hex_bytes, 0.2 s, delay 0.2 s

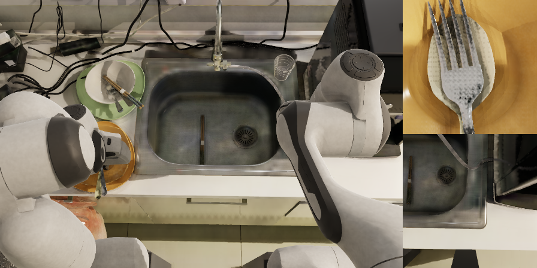R 263 791 349, 3 100 5, 100 -3 0, 78. L -326 1093 345, 2 98 -19, 100 -1 6, 14. Camera 1343, -1 92 38, 100 1 0

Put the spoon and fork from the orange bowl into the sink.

8008008008008008000008057FE8047FC8047F5FFF
